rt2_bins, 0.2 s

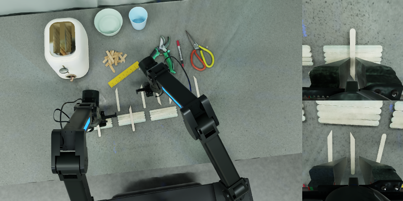R 433 -52 18, 0 0 -100, -8 100 0, 28. L 337 209 25, 1 0 -100, -2 100 0, 8. Camera 105 26 1317, 22 -4 -97, -15 -99 0

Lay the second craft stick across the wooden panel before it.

0 128 128 125 128 129 129 255 128 128 127 128 128 128 168
